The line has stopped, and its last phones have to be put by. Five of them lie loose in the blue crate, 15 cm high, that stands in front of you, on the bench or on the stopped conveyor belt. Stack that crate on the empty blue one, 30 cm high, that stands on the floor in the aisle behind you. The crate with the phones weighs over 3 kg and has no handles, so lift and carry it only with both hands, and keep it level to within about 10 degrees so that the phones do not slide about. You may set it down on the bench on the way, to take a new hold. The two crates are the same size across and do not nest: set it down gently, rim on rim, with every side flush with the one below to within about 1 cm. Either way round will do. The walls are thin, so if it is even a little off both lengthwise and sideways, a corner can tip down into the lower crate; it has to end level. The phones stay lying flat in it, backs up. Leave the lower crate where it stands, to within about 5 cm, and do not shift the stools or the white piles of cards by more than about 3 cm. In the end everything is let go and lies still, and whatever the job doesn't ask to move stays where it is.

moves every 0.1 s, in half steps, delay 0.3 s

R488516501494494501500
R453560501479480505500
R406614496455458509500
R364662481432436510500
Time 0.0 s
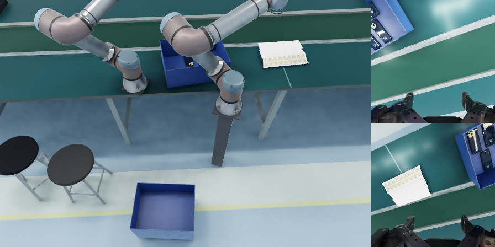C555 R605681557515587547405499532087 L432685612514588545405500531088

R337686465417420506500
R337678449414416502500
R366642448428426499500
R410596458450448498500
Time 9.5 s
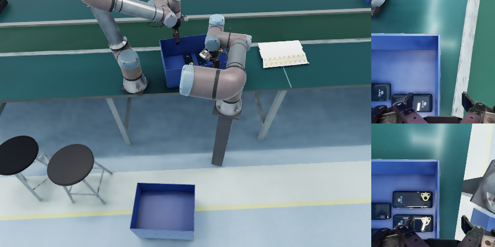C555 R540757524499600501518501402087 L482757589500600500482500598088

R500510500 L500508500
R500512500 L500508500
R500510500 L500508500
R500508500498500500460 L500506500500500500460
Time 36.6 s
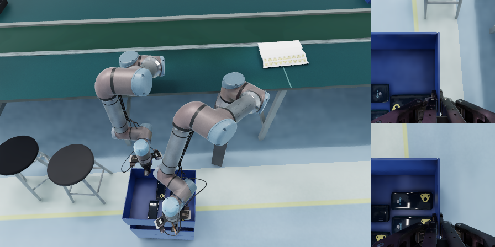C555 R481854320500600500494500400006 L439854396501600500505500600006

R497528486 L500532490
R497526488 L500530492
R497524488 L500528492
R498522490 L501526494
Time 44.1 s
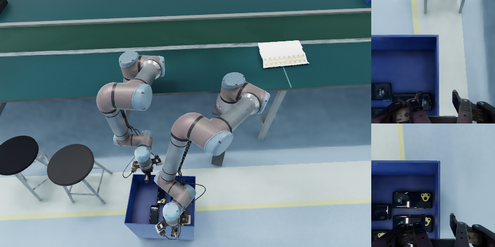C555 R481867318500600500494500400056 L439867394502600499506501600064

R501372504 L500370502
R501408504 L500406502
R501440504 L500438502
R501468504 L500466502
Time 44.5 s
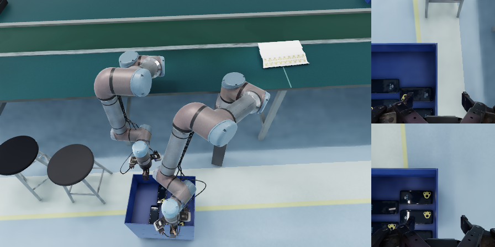C555 R480851318500600500494500400086 L439851394502600499506501600088

R501484504 L500482502
R500494502 L500492502
hold
R500506500 L500504500
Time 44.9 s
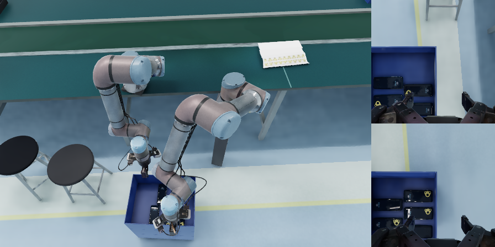C555 R481842318500600499494499400087 L439842394502600499506501600088

R500508500 L500506500
R500508500 L500506500
R500508500 L500506500
R500506500 L500506500
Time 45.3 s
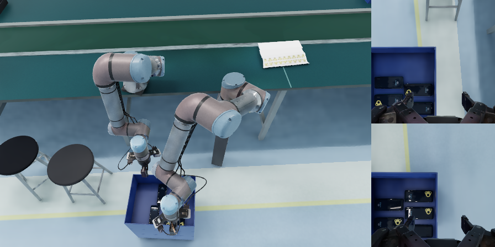C555 R481841318500600500494500400087 L439840394502600499506501600088

L500504500
hold
hold
hold
hold
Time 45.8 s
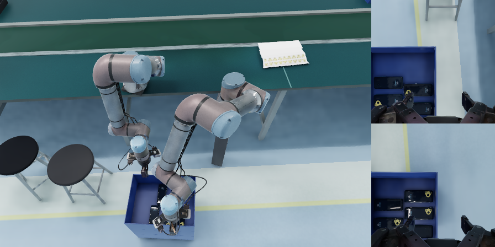C555 R481842318500600500494500400087 L439841394502600499506501600088

hold
hold
hold
hold
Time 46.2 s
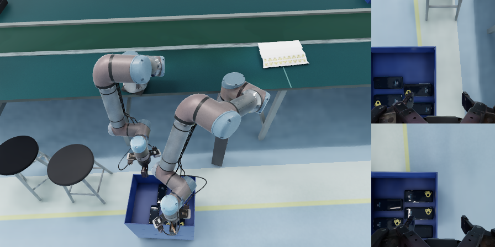C555 R481842318500600500494500400087 L439841394502600499506501600088

hold
hold
hold
hold
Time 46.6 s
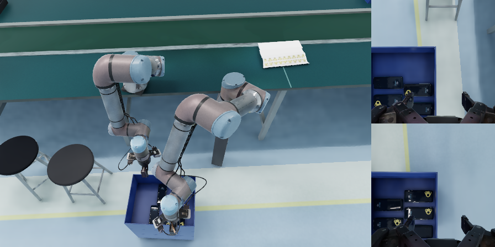C555 R481842318500600500494500400087 L439841394502600499506501600088

hold
hold
hold
hold
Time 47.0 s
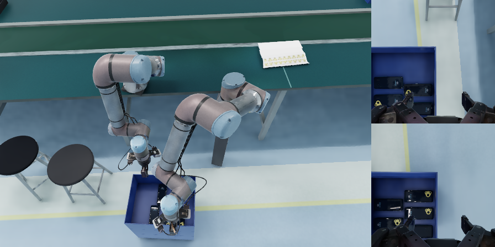C555 R481842318500600500494500400087 L439841394502600499506501600088

done
